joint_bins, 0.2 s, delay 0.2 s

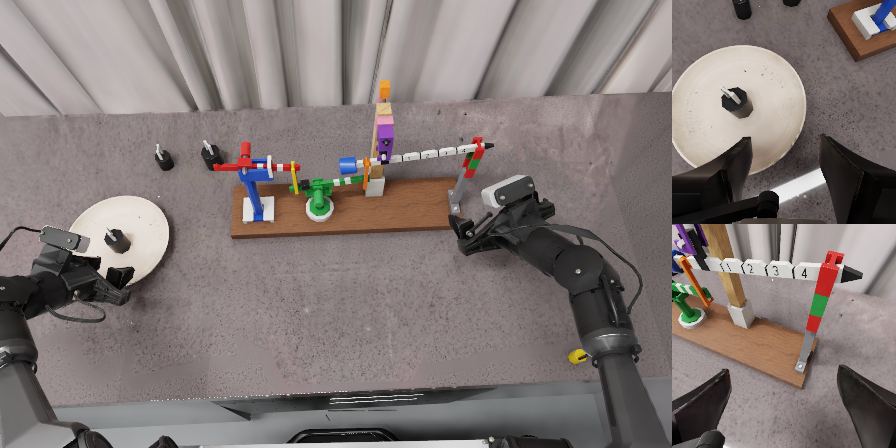R joints -3 71 -55 45 35 -57, 368 -234 168, 75 32 -58, 41 -91 2, 90. L joints 39 78 -58 -37 60 74, 304 382 102, 54 -20 -82, -37 -93 -1, 57. Camera 2 9 852, 45 -1 -89, -3 -100 0

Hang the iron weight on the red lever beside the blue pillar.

128 128 128 128 128 128 230 127 133 132 118 124 135 149
